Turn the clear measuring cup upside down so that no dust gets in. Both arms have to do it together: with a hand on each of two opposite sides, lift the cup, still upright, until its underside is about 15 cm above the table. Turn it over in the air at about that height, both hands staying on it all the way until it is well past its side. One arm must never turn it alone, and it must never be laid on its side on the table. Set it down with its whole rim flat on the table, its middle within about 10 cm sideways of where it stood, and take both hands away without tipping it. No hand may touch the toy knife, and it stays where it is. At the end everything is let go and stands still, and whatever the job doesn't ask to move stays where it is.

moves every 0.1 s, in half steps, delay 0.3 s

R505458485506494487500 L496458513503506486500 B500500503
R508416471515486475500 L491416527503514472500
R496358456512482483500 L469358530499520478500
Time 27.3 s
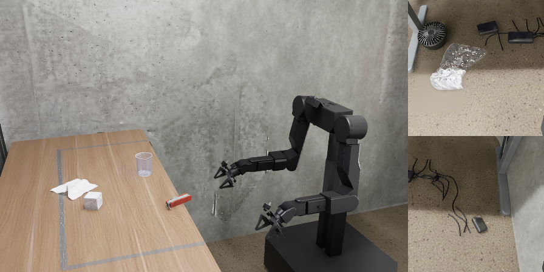C520 R520771792417553483470483594099e629747835 L566772661423554465467515593099e679748693

R484336454512482489500 L460336524497520484500
R491344453510480489500 L465346528499518485500
R499360453510482484500 L475360531499518483500
R498362457508484488500 L473364531501518485500
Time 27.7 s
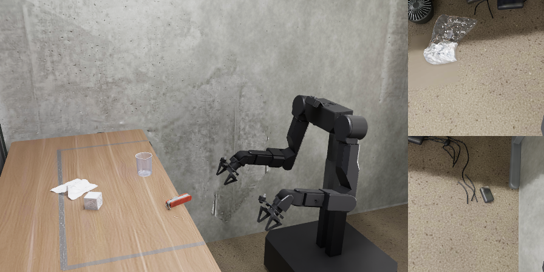C520 R524761788434573484458482589099e622745835 L567761667437573474479516597099e673746689

R497360453506482489500 L472360526498516487500
R501366454506484489500e275220677 L477364524496516486500e424212212
R503376497529482489500e292176653 L501374503482518473500e422174256
R510370495527486484500e343190578 L502370511489516471500e418196350
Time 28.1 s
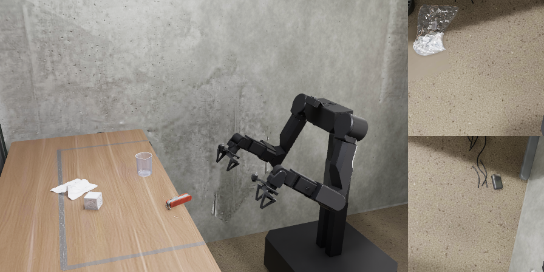C520 R526736777449584478445488582099e602734833 L563736676446583488493510599099e656735676

R515364482522486486500e392230520 L496364518491516478500e426238424
R506362477515486494500e437286493 L485362512489514490500
R502376475508488496500 L487380519497512490500
R502390475504490495500 L486392523501508492500
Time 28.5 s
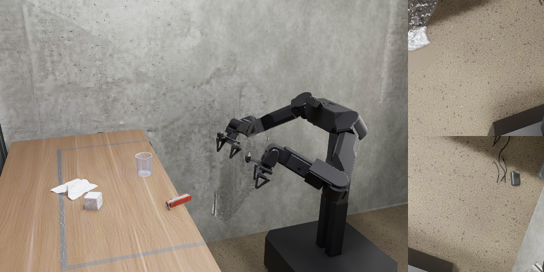C520 R529714770464591479435492575099e571691852 L560713683458591495506508600099e642690642

R499388472502494494500e494366475 L475378511499504497500
R493374472500496500500e503362473 L472372514500504500500
R488366473501496504500 L473376510500504500500
R487376481496500505500 L475376500501500504500
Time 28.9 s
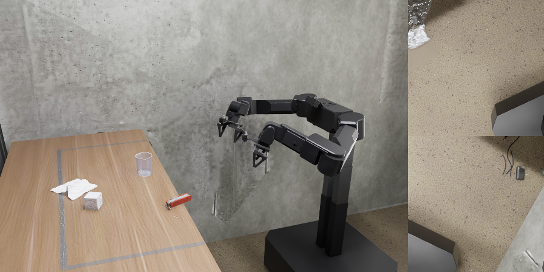C520 R532691765474594480427494568099e564658849 L559690688465594499516507598099e635658639

R482380485493504508500 L470372490500494513500
R474396489483508518500e523428500 L468394487502492524500
R467410487476510528500 L466416488503490535500e521452505
R471440492476510528500 L470438490506490538500e526466498
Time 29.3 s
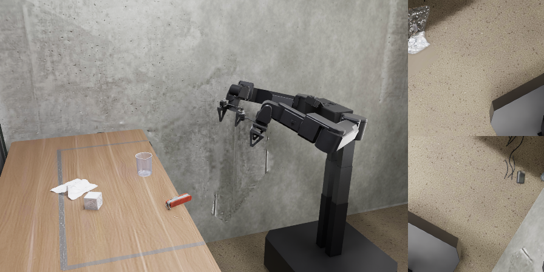C520 R532667761474594477425495566099e565637846 L556666690464593502519506598099e634637643

R472452495473510529500 L480442485502490537500
R477458499471508528500e513492525 L485456482502490537500
R480468495472508526500e509498522 L485466489504492539500
R484474499476510526500 L487470495504494539500
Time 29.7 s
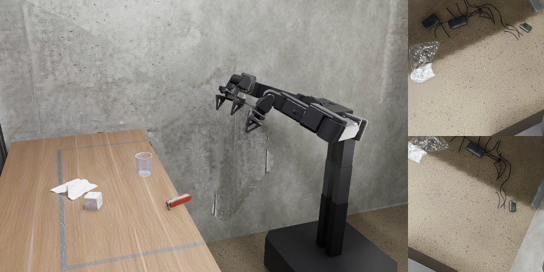C520 R525651758456583465431494572099e568629847 L548651689444582502512505599099e636628645

R483470494475508530500 L487486494505492535500e507526485
R487482494476506528500 L485492495505492534500
R484488497476508526500 L485488495503494535500
R489492496480506521500 L489494494503494528500
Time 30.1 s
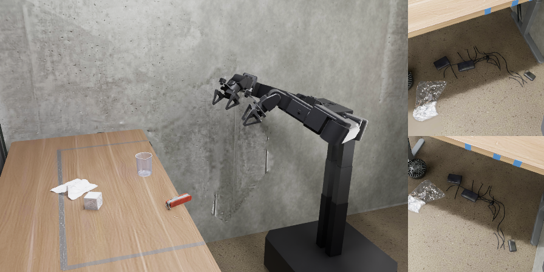C520 R520644756438564454437496578099e569630850 L543642687422562499502505600099e639630642

R493490496483504518500 L494500494503494522500
R492490497483506518500 L493498496503496522500
R496492501489504513500 L497500497503498516500
R503500497496500505500 L503506499
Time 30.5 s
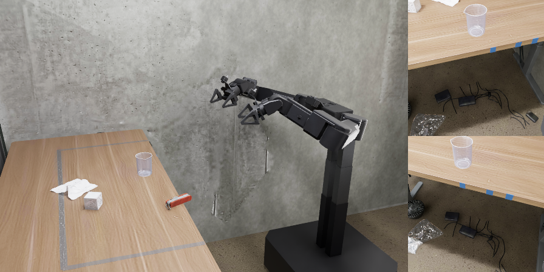C520 R516641755426544449442499582099e567636851 L540640686410542495495502600099e638636641

R503494499e496512499 L503500497
R503492499 L503496497
R503498497 L502498494
R503498497 L504498495
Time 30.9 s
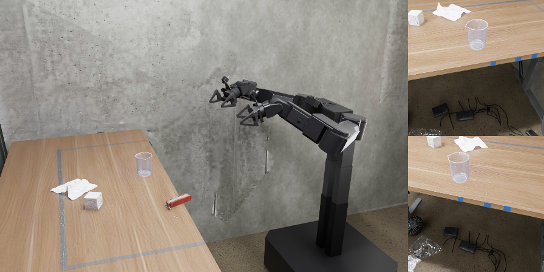C520 R515640755422536449445500583099e567639851 L539640686407535494494500600099e637639640

R503498497 L501500496
R503498497 L501500498
hold
hold
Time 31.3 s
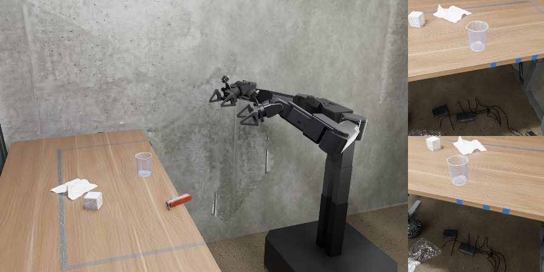C520 R515640755422536448445500583099e566640851 L539639685406534494494500600099e638639640

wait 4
B505500500
B510501500
B515501500
B518501500
B520502500
B520502500
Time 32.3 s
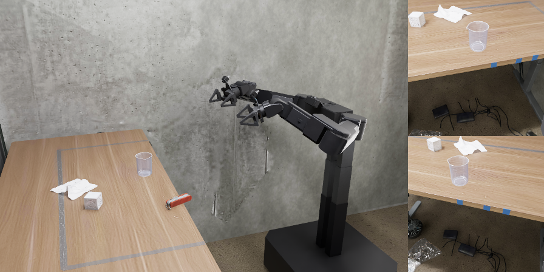C520 R514640755422535448445500583099e565640850 L538639685406534494494500600099e637639640

B520502500
B520503500
B520503500
B520503500
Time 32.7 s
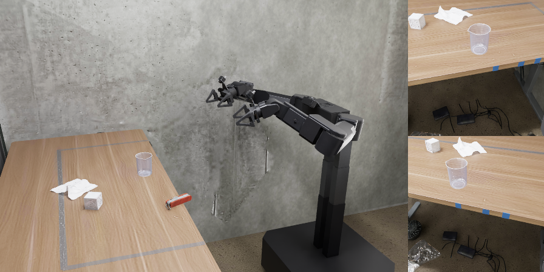C520 R510640753422535448445500583099e561640849 L534639683406534494494500600099e633639638

B520503500
B520503500
B520502500
B520502500
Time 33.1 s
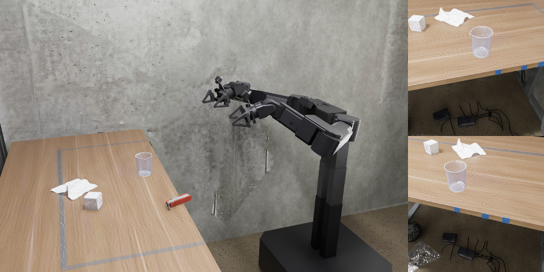C520 R505640751422535448445500583099e556640847 L529639681406534494494500600099e628639636

B521502500
B521503500
B521503500
B520503500
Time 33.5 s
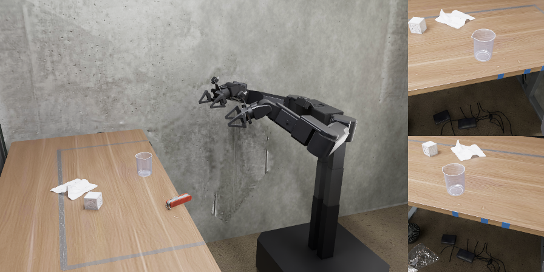C520 R501640749422535448445500583099e552640845 L524639679406534494494500600099e623639634

B520503500
B520503500
B520503500
B520503500
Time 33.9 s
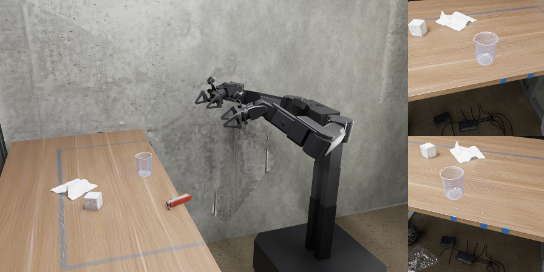C520 R496640747422535448445500583099e547640843 L520639677406534494494500600099e619639632

B520503500
B520502500
B520502500
B520502500
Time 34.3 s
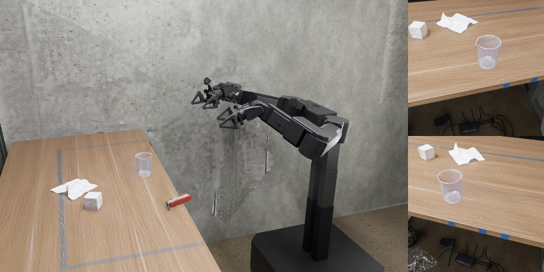C520 R491640745422535448445500583099e542640841 L515639675406534494494500600099e614639630

B520503500
B520503500
B521503500
B521503500
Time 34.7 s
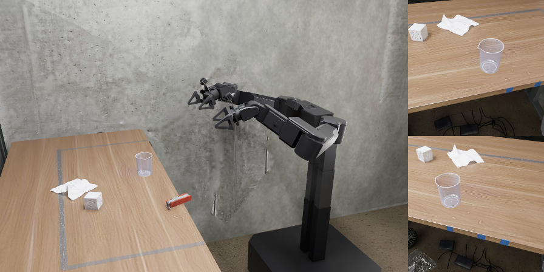C520 R487640743422535448445500583099e538640839 L510639674406534494494500600099e609639628

B521503500
B520503500
B520503500
B520503500
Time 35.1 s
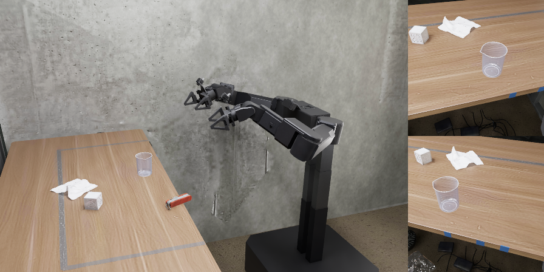C520 R482640741422535448445500583099e533640837 L506639671406534494494500600099e605639626

B520502500
B520502500
B520502500
B520503500
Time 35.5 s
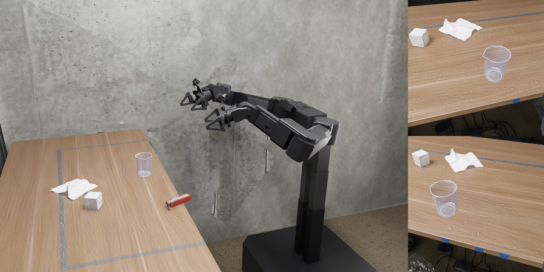C520 R477640739422535448445500583099e528640835 L501639669406534494494500600099e600639624

B520503500
B520503500
B520503500
B520503500
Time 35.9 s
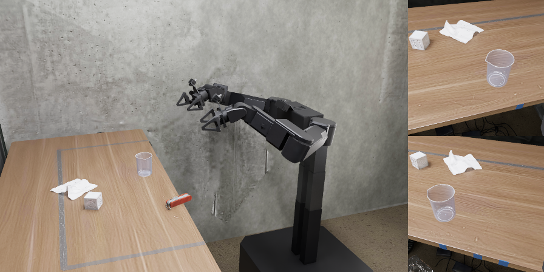C520 R473640737422535448445500583099e524640833 L496639668406534494494500600099e595639622

B520503500
B520503500
B520503500
B521502500
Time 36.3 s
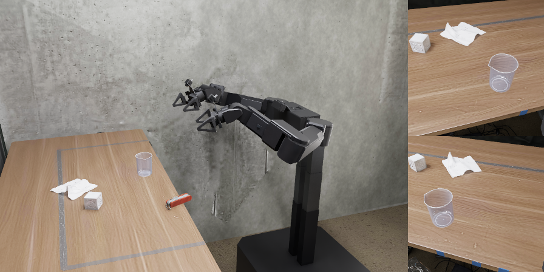C520 R468640735422535448445500583099e519640831 L492639665406534494494500600099e591639620

B521502500
B521502500
B521503500
B520503500
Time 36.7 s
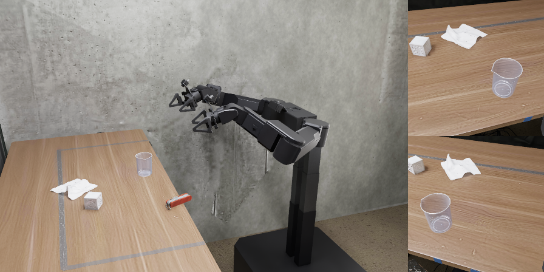C520 R463640733422535448445500583099e514640829 L487639663406534494494500600099e586639618

B520503500
B520503500
B520503500
B520503500
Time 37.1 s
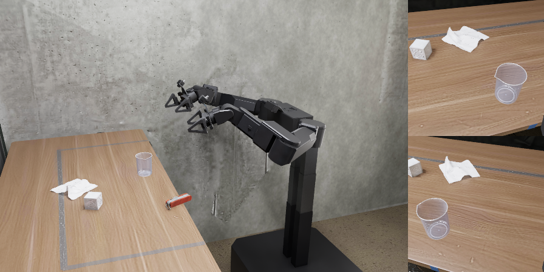C520 R459640731422535448445500583099e510640827 L482639661406534494494500600099e581639616

B520503500
B520502500
B520502500
B520502500
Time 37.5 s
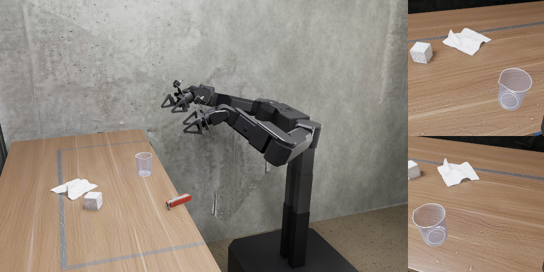C520 R454640729422535448445500583099e505640825 L478639659406534494494500600099e577639614

B520503500
B520503500
B520503500
B521503500
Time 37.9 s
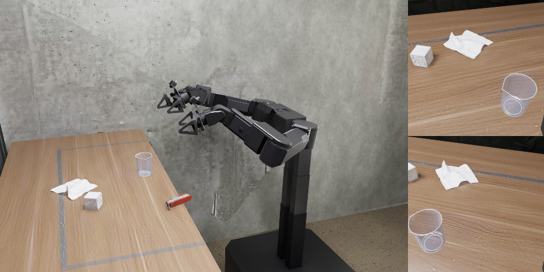C520 R449640727422535448445500583099e500640823 L473639658406534494494500600099e572639612

B521503500
B521503500
B520503500
B520503500
